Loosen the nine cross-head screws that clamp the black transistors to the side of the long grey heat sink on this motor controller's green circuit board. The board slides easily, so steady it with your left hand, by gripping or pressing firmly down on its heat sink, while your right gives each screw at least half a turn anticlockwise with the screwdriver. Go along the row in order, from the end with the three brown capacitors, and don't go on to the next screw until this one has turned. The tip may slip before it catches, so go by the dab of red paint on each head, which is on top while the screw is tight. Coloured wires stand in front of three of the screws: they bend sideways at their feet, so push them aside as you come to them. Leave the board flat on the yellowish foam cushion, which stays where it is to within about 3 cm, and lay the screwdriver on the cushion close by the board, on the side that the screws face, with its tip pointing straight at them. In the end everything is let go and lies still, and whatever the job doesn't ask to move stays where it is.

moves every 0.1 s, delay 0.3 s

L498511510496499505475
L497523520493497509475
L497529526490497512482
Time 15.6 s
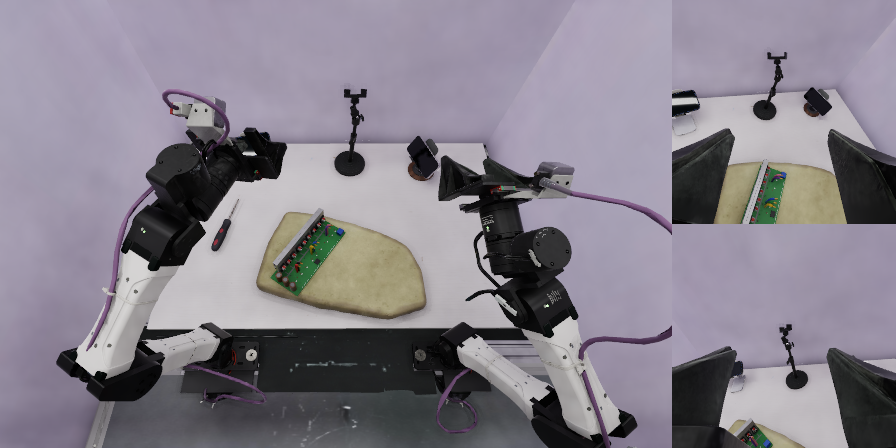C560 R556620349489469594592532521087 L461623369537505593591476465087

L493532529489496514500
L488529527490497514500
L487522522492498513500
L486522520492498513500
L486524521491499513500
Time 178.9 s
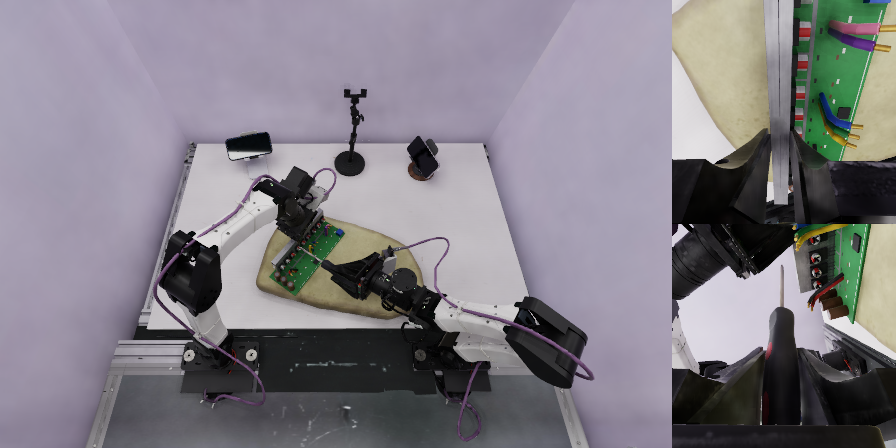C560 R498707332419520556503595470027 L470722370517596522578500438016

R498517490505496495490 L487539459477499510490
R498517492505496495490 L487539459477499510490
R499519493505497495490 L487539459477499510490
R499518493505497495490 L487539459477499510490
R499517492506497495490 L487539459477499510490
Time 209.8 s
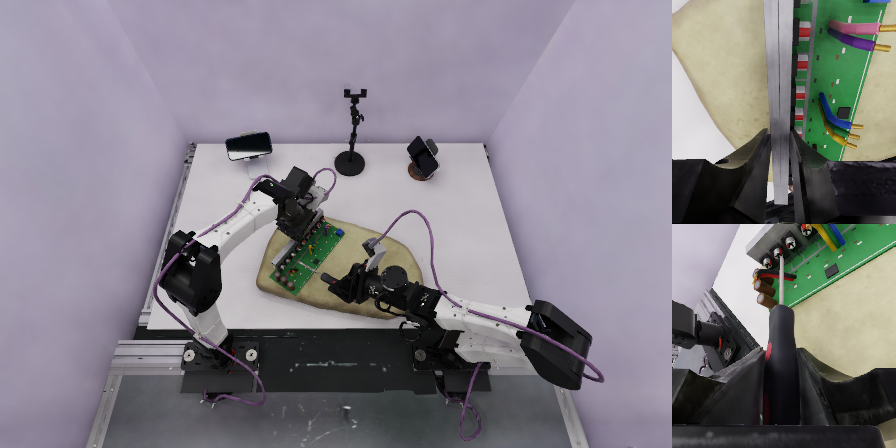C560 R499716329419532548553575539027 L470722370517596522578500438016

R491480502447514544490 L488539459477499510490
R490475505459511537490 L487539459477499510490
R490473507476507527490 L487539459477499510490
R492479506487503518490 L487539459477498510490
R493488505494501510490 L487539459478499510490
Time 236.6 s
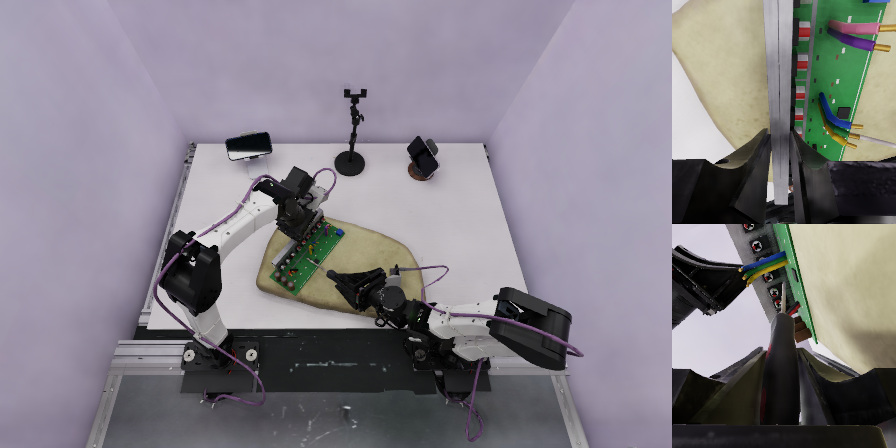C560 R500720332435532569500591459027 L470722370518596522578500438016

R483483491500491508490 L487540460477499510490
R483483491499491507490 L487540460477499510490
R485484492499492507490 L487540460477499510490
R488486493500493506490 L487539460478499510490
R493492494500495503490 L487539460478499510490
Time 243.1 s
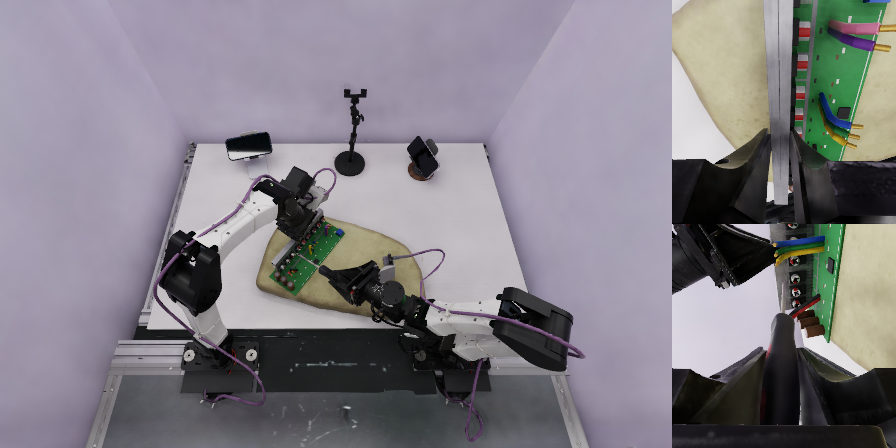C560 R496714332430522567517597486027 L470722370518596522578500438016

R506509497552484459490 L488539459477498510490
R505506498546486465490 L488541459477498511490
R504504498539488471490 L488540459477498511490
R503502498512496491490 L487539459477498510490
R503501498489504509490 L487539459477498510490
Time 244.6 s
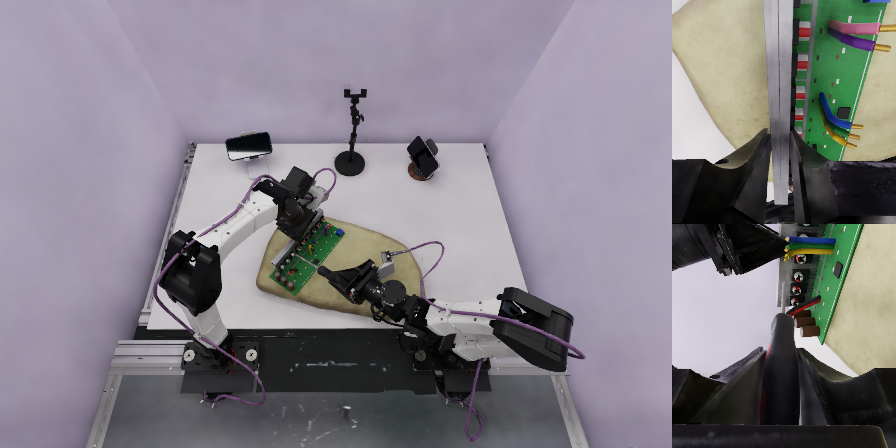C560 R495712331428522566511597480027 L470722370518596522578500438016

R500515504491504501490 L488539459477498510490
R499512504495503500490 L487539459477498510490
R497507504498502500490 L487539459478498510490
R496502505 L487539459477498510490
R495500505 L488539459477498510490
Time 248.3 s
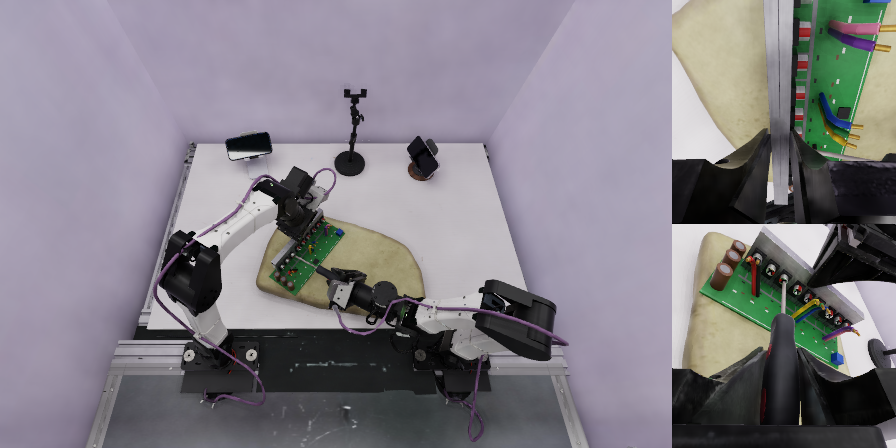C560 R496718337416519550525431568027 L470722370517596522578500438016

R496501502557482458490 L488539459477498510490
R496501502557483458490 L488539459477498510490
R497501502558483459490 L488539459477498510490
R497501502543488469490 L488539459477498510490
R498501502528493480490 L488539459477498510490
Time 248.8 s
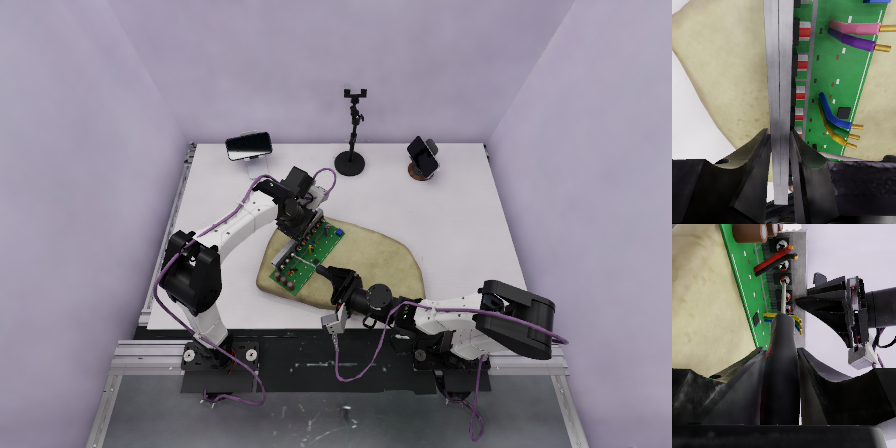C560 R495716337416528547475404512027 L470722370517596522578500438016

R500501500515496489490 L488539459477498510490
R501500500508498493490 L488539458477498510490
R500500500500500500490 L488539458477498510490
R500500500500500500490 L488539458477498510490
L488539459477498510490
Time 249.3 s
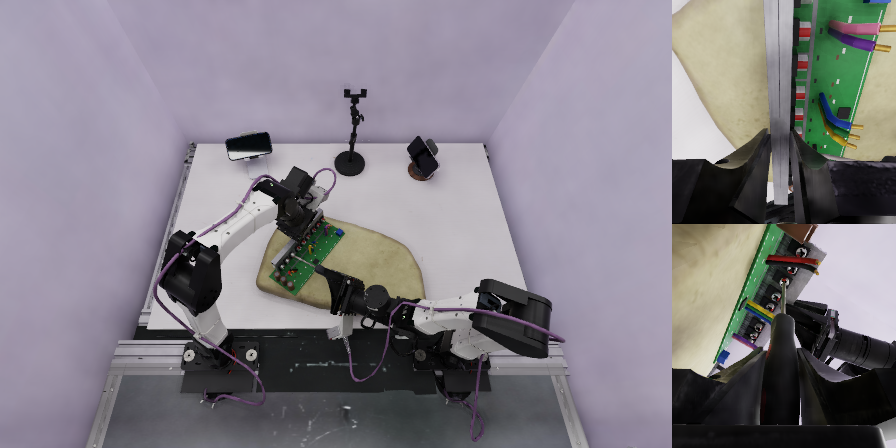C560 R494715337418532548453415476027 L470722370517596522578500438016

L488539459477498510490
L488539459477498510490
L488539459477498510490
L488539459477498510490
L488539458477498510490
L487539458477498510490
L488539458477498510490
L488539459477498510490
L488539459477498510490
R502499498495501503490 L488539459477498510490
R504498496490503506490 L488539459477498510490
R505499496490503506490 L488539459477498510490
R508498496492503505490 L488539459477498510490
R509499496495502503490 L488539458477498510490
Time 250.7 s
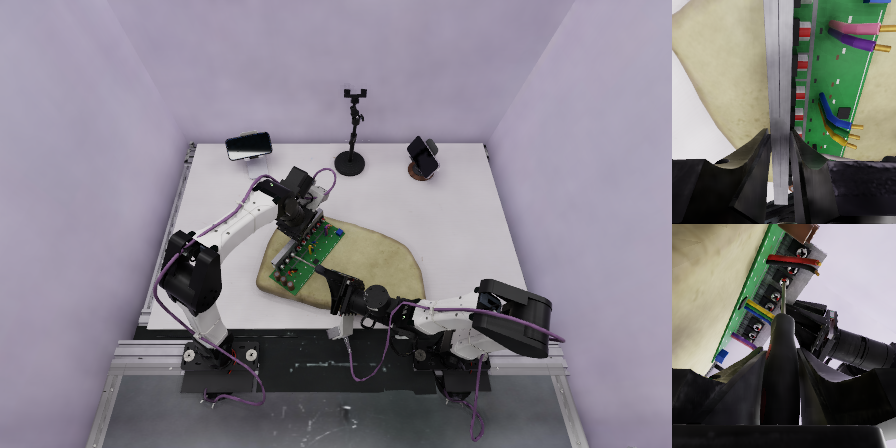C560 R494715337418532548454414479027 L470722370517596522578500438016

R509500496497502502490 L488539458477498510490
R511500494497502501490 L488539458477498510490
R512501494497502502490 L488539459477498510490
R514501493497502502490 L488539459477498510490
R513509494497502499490 L488539459477498510490
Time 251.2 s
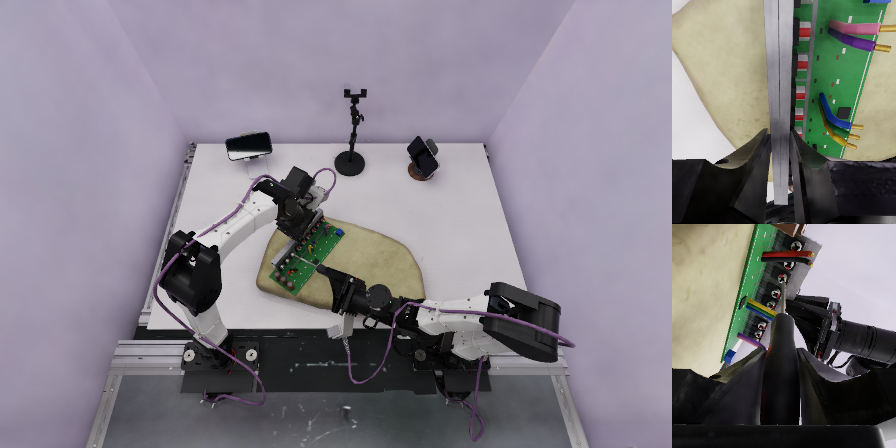C560 R496713337418531548458410486027 L470722370517596522578500438016

R510515496491503501490 L488539459477498510490
R507518498485505505490 L488539458477498510490
R506518498473508514490 L488539458477498510490
R506517498463511522490 L488539458477498510490
R505515497456512528490 L488539459477498510490
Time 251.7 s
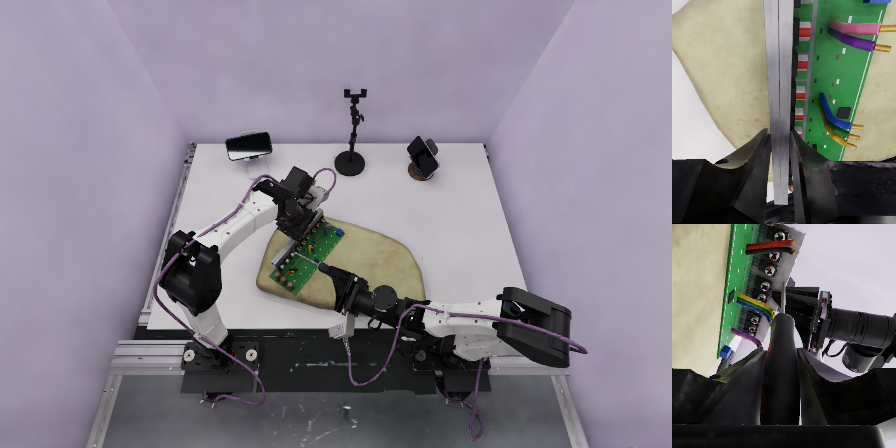C560 R497710336417527548465407492027 L470722370517596522578500438016

R505514497452513531490 L488539459477498510490
R505513496450514533490 L488539459477498510490
R504513496449514534490 L488539459477498510490
R505512497449514535490 L488539459477498510490
R505511497449515535490 L488539458477498510490
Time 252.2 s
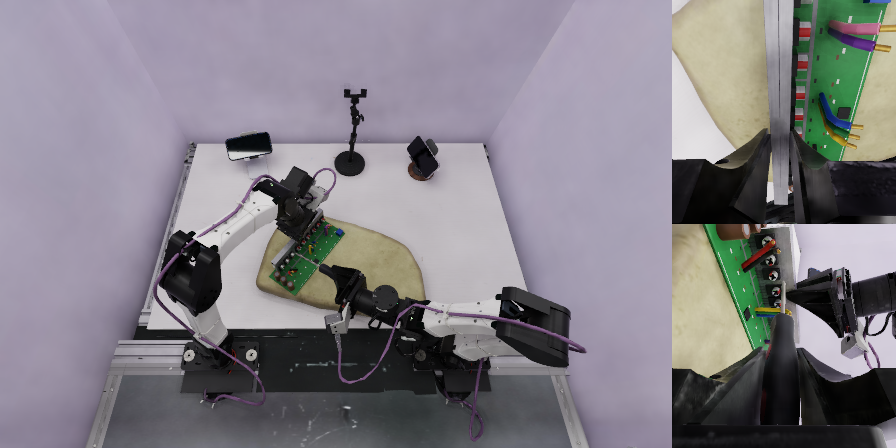C560 R498713336416522549498407538027 L470722370517596522578500438016

R505512497449514535490 L487539458477498510490
R505512496449514535490 L488539458477498510490
R505511498456513530490 L488539459477498510490
R504511498462511524490 L488539459477498510490
R504510498460512526490 L488539459477498510490
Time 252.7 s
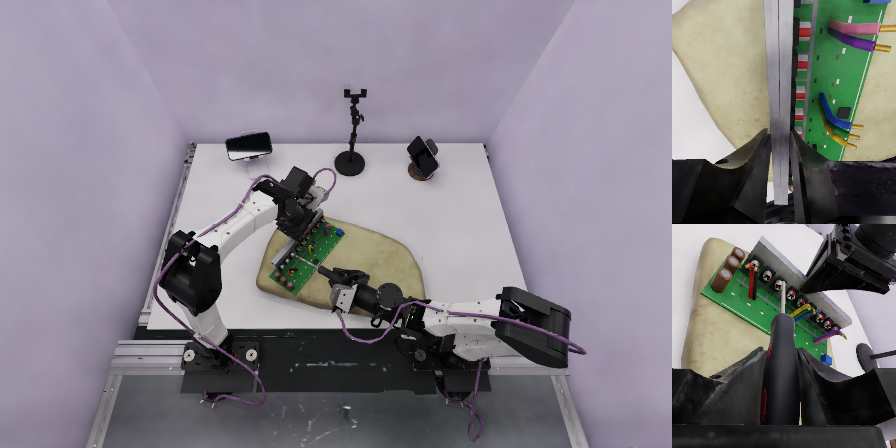C560 R497714335416515552539451578027 L470722370517596522578500438016

R505511499455514529490 L488539459477498510490
R506510500450516533490 L488539459477498510490
R506511500448517535490 L488539459477498510490
R507512500446517536490 L488539458477498510490
R507512500445517536490 L488539458477498510490
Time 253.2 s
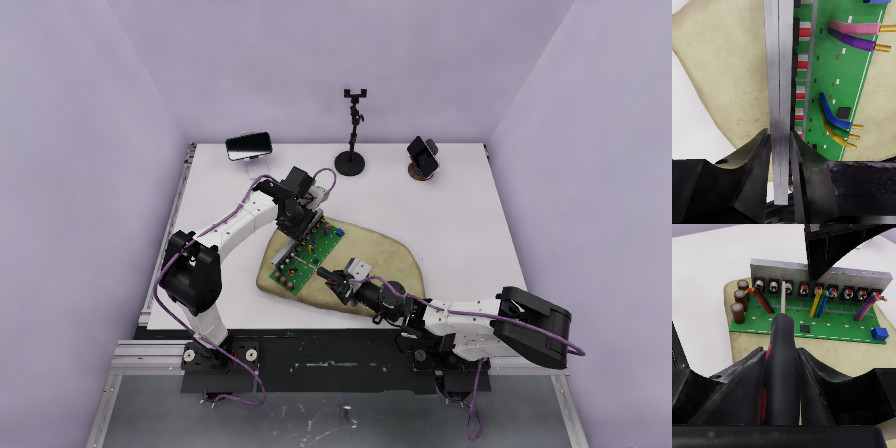C560 R496714333419512557558509581027 L470722370517596522578500438016

R507511501445518536490 L488539458477498510490
R507510501445518537490 L488539459477498510490
R508513501444518536490 L488539459477498510490
R509516501444517535490 L488539459477498510490
R509518501443517534490 L488539459477498510490
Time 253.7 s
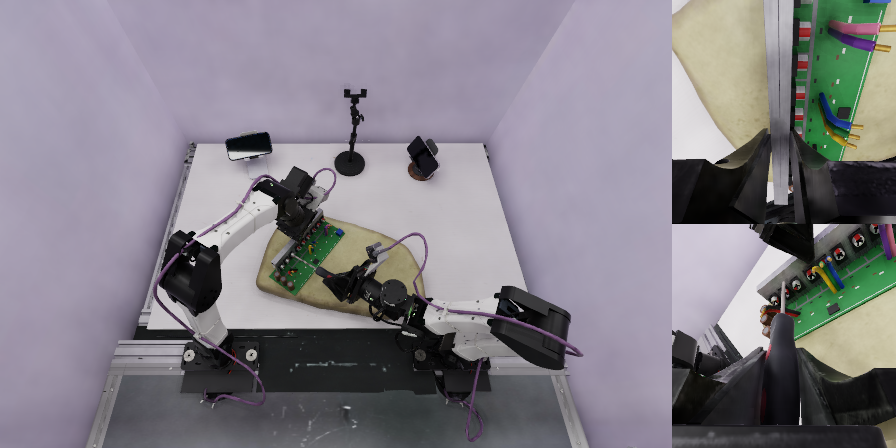C560 R495713332424513563549576543027 L470722370517596522578500438016

R510520502443517533490 L488539459477498510490
R509521504451515527490 L487539459477498510490
R507522505459513521490 L488539458477498510490
R505522505473509511490 L488539458477498510490
R504520505483506504490 L488539459477498510490
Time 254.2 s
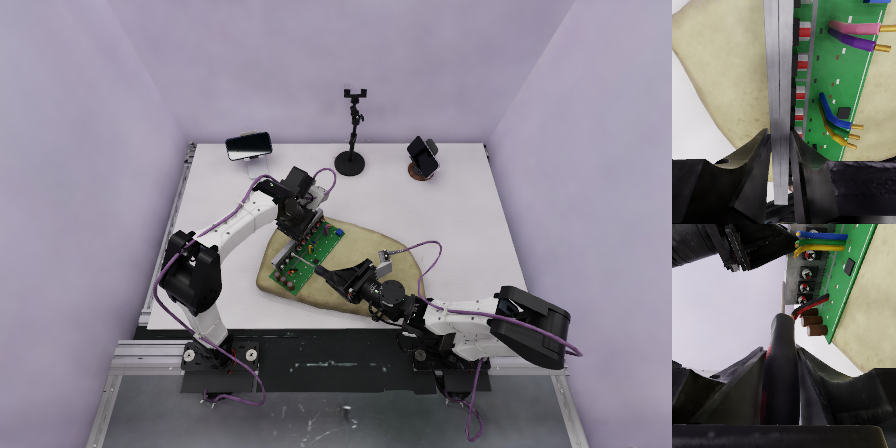C560 R494711331427519566509598481027 L470722370517596522578500438016

R502516505491504500490 L488539459477498510490
R500513505495503499490 L488539459477498510490
R499512506497503498490 L487539458477498510490
R498508507499502498490 L488539459477498510490
R497504508 L488539459477498510490
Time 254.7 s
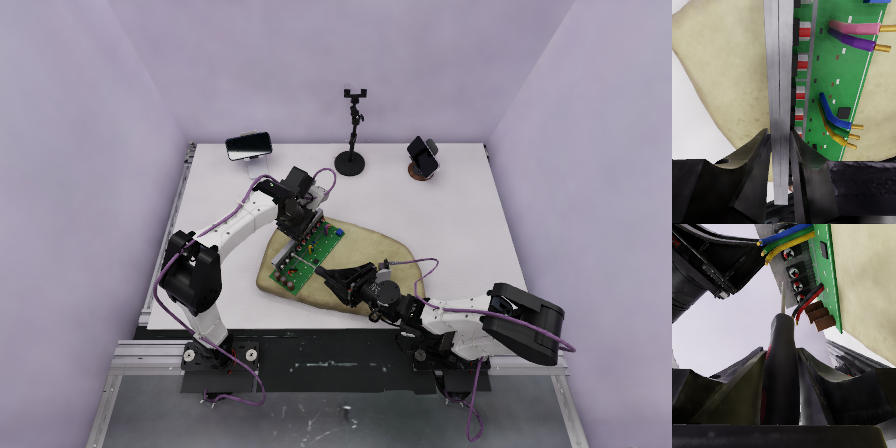C560 R493714332429526565496591459027 L470722370517596522578500438016

R500500500500500500490 L488539459477498510490
L488539458477498510490
R501500500 L488539458477498510490
R502500499 L488539458477498510490
R503500499 L488539458477498510490
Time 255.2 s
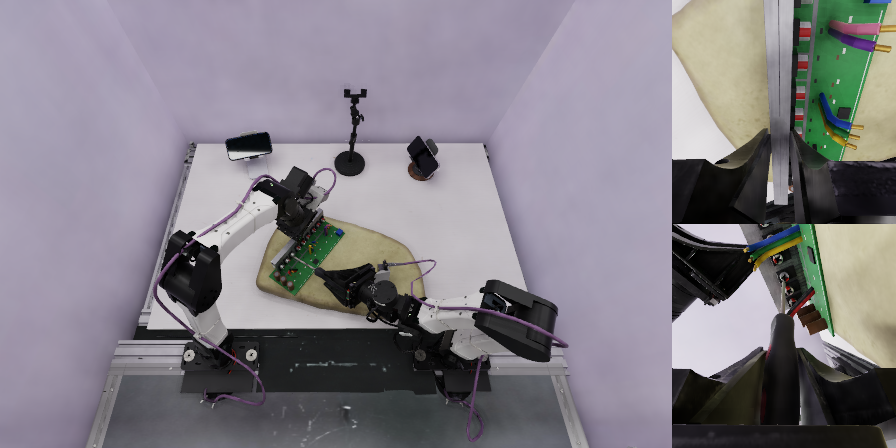C560 R493716332429528565497590458027 L470722370517596522578500438017

R503500499 L488539459477498510490
R505499497 L488539459477498510490
R507498495500501498490 L488539459477498510490
R507500495 L488539458477498510490
R509504497501501496490 L488539459477498510490
R509509497502501494490 L488539459477498510490
R511512497506500490490 L488539459477498510490
R513510496511499487490 L488539458477498510490
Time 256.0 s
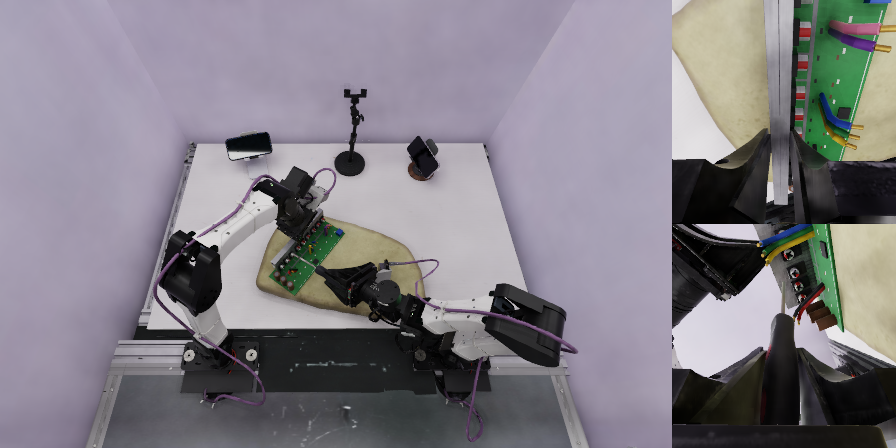C560 R494712332428525565494591459027 L470722370517596522578500438017

R512511496510499487490 L488539458477498510490
R512517498513498484490 L488539458477498510490
R510523500516497480490 L488539459477498510490
R510525500528493472490 L488539459477498510490
R508521500538490466490 L488539459477498510490
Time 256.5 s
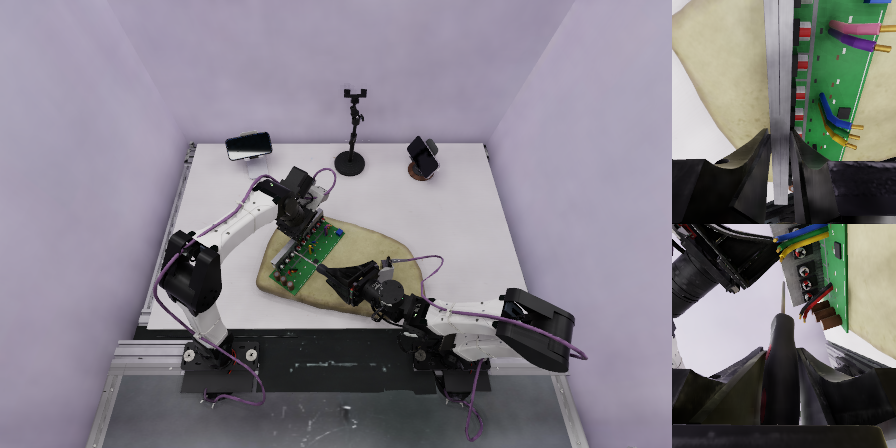C560 R495710332429522566499594467027 L470722370517596522578500438017

R508518500546488461490 L488539459477498510490
R507515499550486459490 L488539459477498510490
R507515499552485457490 L488539458477498510490
R507514499553485457490 L488539458477498510490
R506513498546486462490 L488539458477498510490
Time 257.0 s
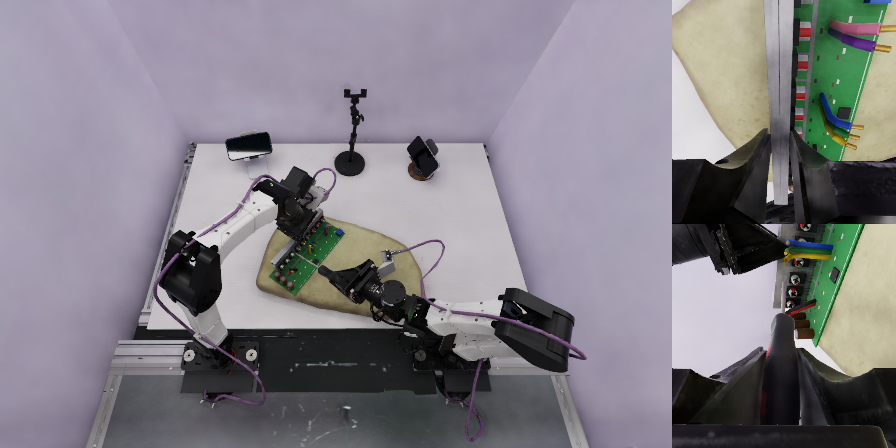C560 R496713332428519567532594507027 L470722370517596522578500438016

R504511498538488468490 L488539459477498510490
R504510498512496488490 L488539459477498510490
R503507498489503506490 L488539459477498510490
R502506497470508521490 L488539458477498510490
R502506497459512529490 L488539458477498510490
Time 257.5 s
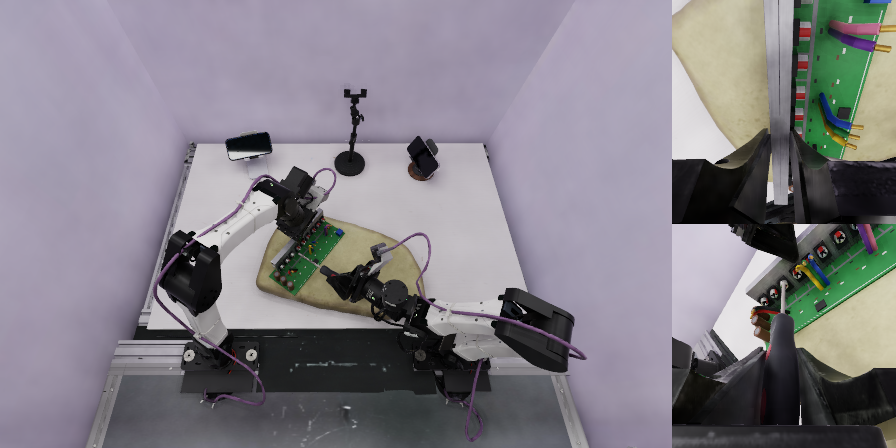C560 R498716333426516565559562551027 L470722370517596522578500438016

R503508498453514532490 L488539458477498510490
R505511499450515533490 L488539459477498510490
R506513500449516533490 L488539459477498510490
R507514500448516533490 L488539459477498510490
R506517502455514527490 L488539459477498510490
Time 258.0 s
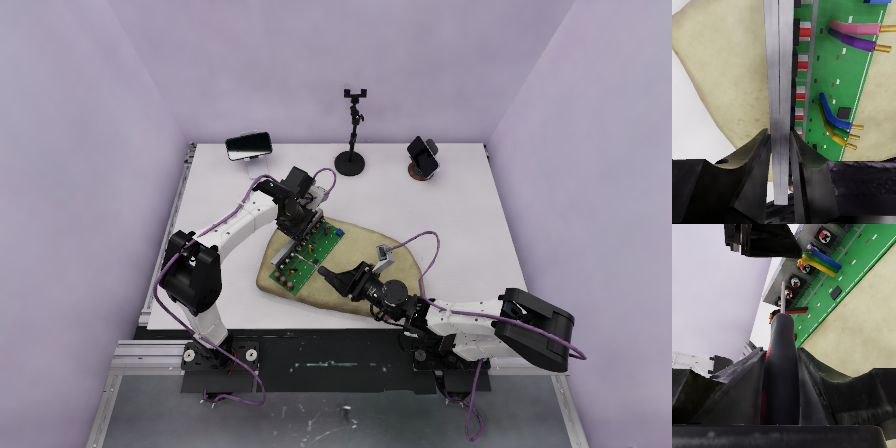C560 R496713331427517566535592515027 L470722370517596522578500438016

R506519504461512521490 L488539459477498510490
R504521505474509511490 L488539458477498510490
R503519505484506504490 L488539458477498510490
R501516504491503500490 L488539458477498510490
R499512504495502499490 L488539459477498510490
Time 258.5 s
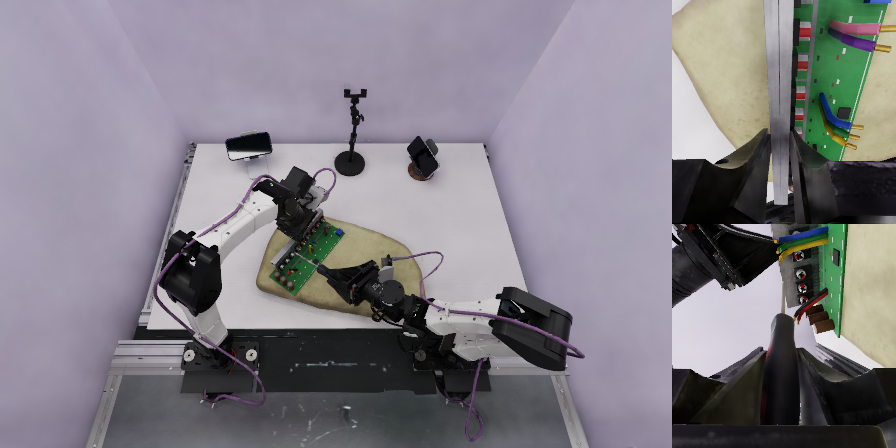C560 R495712332429524566499594465027 L470722370517596522578500438016

R497510504497501498490 L488539459477498510490
R496508505 L488539459477498510490
R496506505 L488539458477498510490
R496504505 L488539458477498510490
R496503505 L488539458477498510490
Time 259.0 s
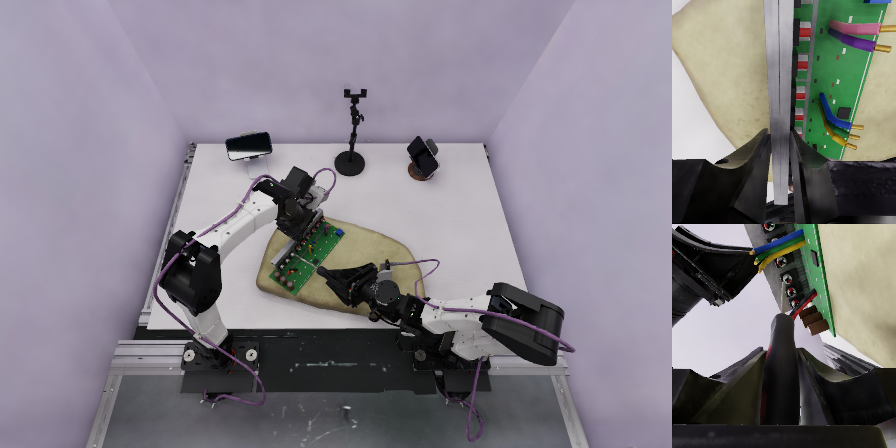C560 R494715333430529565498591458027 L470722370517596522578500438016

R495502506 L488539459477498510490
R495502506 L488539459477498510490
R500500500 L488539459477498510490
L488539458477498510490
R501500500 L488538458477498510490
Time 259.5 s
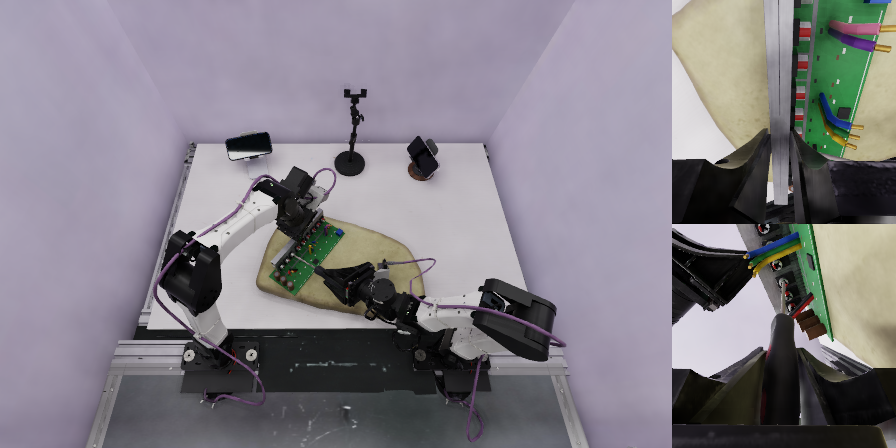C560 R493716334430530565499590457027 L470722370517596522578500438016

L488539458477498510490
R501501502503499498490 L488539459477498510490
R500502505507498496490 L488539458477498510490
R499502505521493485490 L488539459477498510490
R499502504535489475490 L488539459477498510490
R501501502546486467490 L488539459477498510490
R503501501552485463490 L488539458477498510490
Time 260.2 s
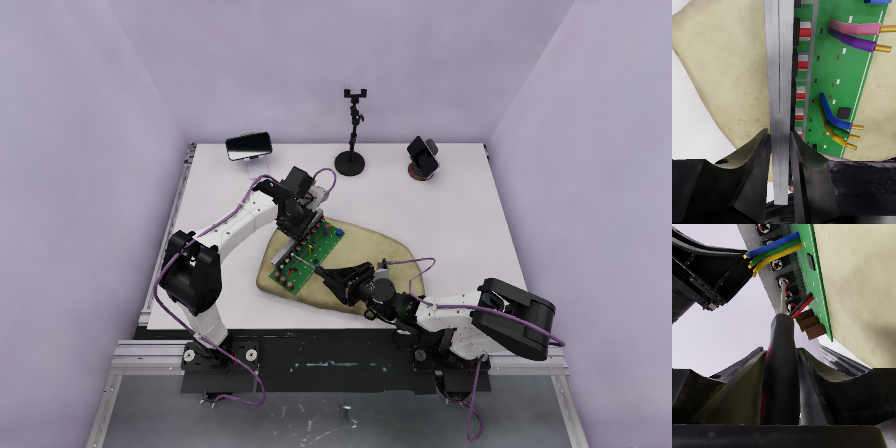C560 R492717334430529565502592461027 L470722370517596522578500438017

R505500500555484461490 L488539458477498510490
R505500500556483460490 L488539458477498510490
R505499500557483460490 L489539459477498510490
R503499502557483460490 L489539459477498510490
R500499503557483460490 L488539459477498510490
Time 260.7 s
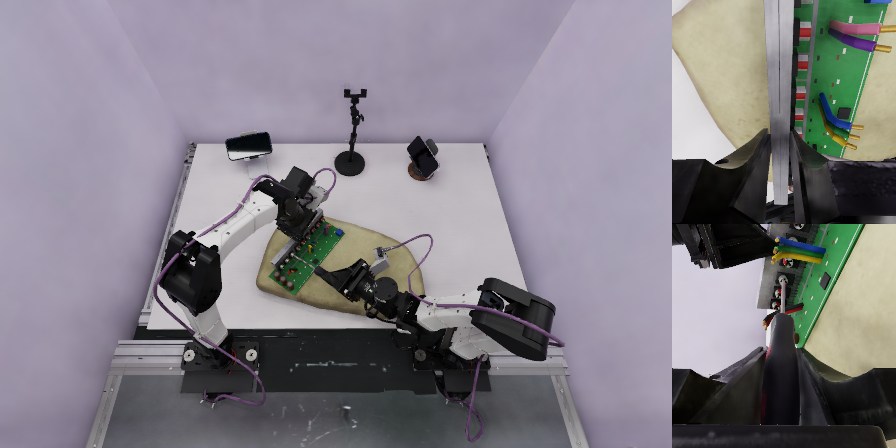C560 R493718334427522565541590516027 L470722370517596522578500438017

R499499504558483460490 L488539458477498510490
R498498505558483460490 L488539458477498510490
R496498505558483460490 L488539458477498510490
R496498505558483460490 L488539458477498510490
R495498505558483460490 L488539458477498510490
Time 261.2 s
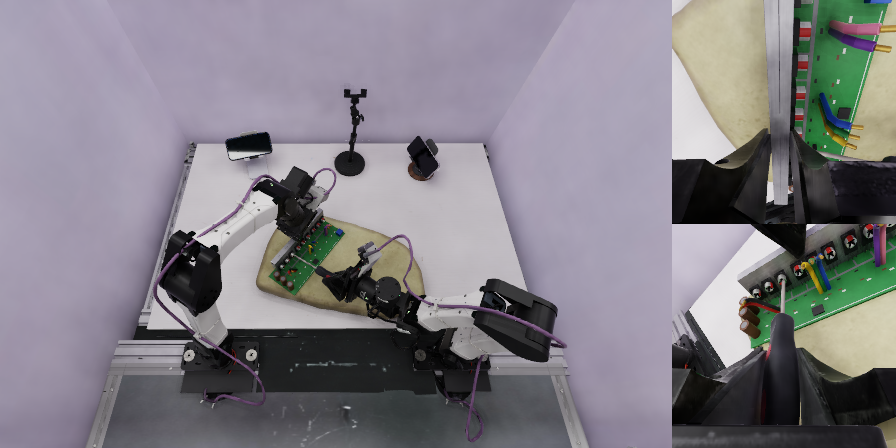C560 R495719335422516560562537570027 L470722370517596522578500438017

R495498505558483459490 L488539459477498510490
R496498504558483459490 L489539459477498510490
R496498504558483459490 L488539459477498510490
R497498504558482459490 L488539458477498510490
R497499504557482459490 L488539458477498510490
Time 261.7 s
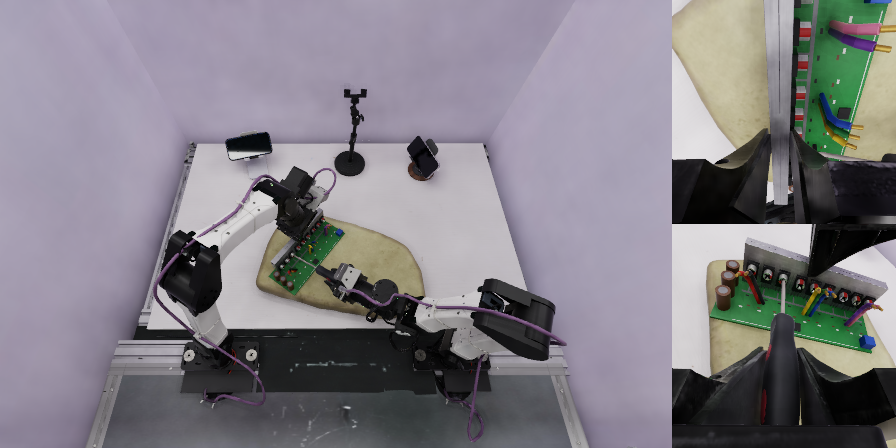C560 R495719337417517554544461581027 L470722370517596522578500438017

R496499504557482459490 L488539458477498510490
R495500504557483459490 L488539459477498510490
R495500504557483459490 L488539459477498510490
R495500503543488469490 L488539459477498510490
R497500503528492479490 L488539458477498510490
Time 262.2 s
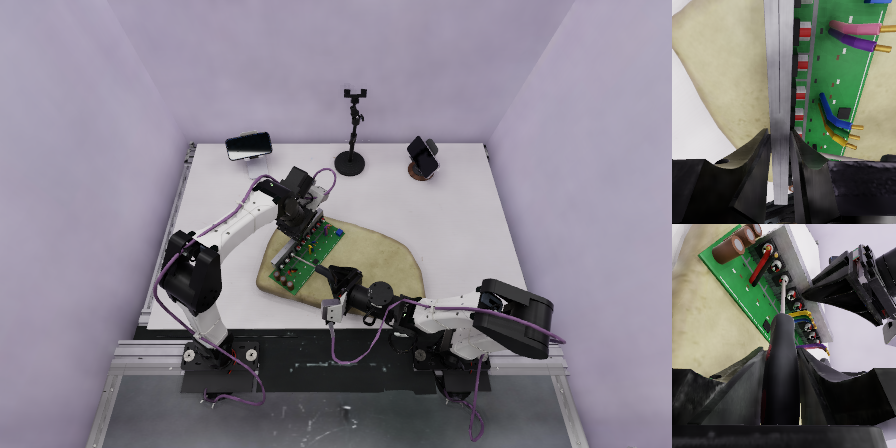C560 R495717338415523548499409542027 L470722370517596522578500438017

R498500501515495488490 L488539458477498510490
R498500501509497493490 L488539458477498510490
R500500500500500500490 L489539459477498510490
R500500500500500500490 L489539459477498510490
L489539458477498510490
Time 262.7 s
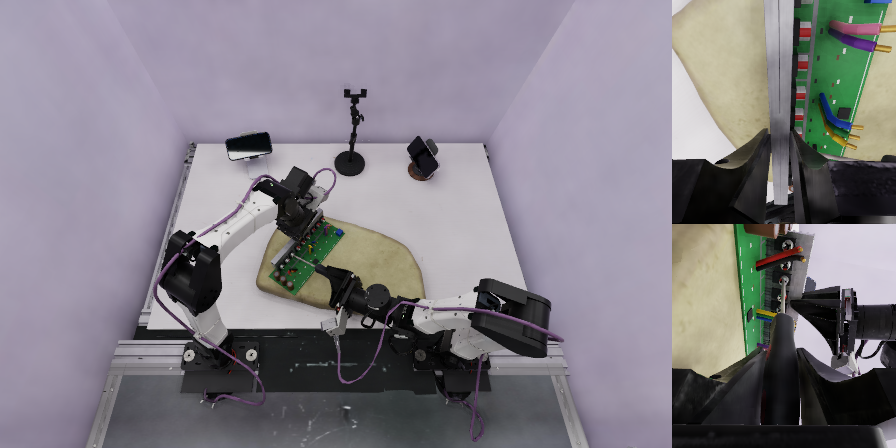C560 R495716338417528548473404508027 L470722370517596522578500438017

L488539458477498510490
L488539458477498510490
L488539458477498510490
L488539458477498510490
L488539458477498510490
L489539459477498510490
L489539459477498510490
L488539459477498510490
L488539458477498510490
R502499499495501503490 L488539458477498510490
R505498497490503506490 L488539458477498510490
R508498496490503506490 L488539458477498510490
R500500500500500500490 L488539458477498510490
R500500500500500500490 L489539459477498510490
